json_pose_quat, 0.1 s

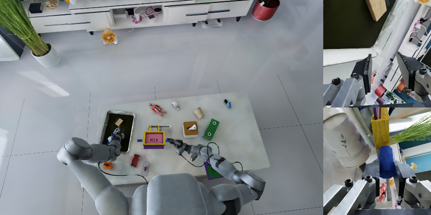R 409 -36 135, 50 84 -20, 39 -2 92, 19. L 539 321 113, 81 -15 -57, 58 41 71, 32. Camera 69 29 1474, 42 -2 -91, -7 -100 -1
{"right": {"position": [0.409, -0.036, 0.135], "rotation": [0.061, 0.332, 0.699, 0.631], "gripper": 0.019}, "left": {"position": [0.539, 0.321, 0.113], "rotation": [0.420, 0.508, 0.727, 0.192], "gripper": 0.032}}

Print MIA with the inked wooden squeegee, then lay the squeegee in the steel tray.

{"right": {"position": [0.424, -0.031, 0.172], "rotation": [0.002, 0.375, 0.693, 0.616], "gripper": 0.016}, "left": {"position": [0.539, 0.322, 0.113], "rotation": [0.421, 0.508, 0.727, 0.192]}}
